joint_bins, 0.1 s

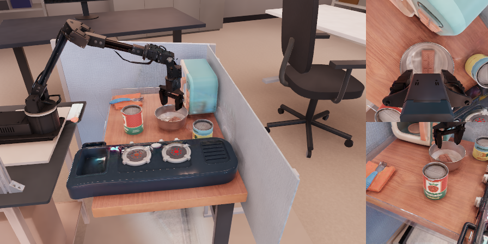R joints -3 35 -20 4 72 -50, 423 -13 85, 2 4 -100, 71 -70 -2, 54. Camera 348 -822 537, 12 83 -55, 99 -14 0

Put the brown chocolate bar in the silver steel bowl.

128 127 126 128 130 128 254
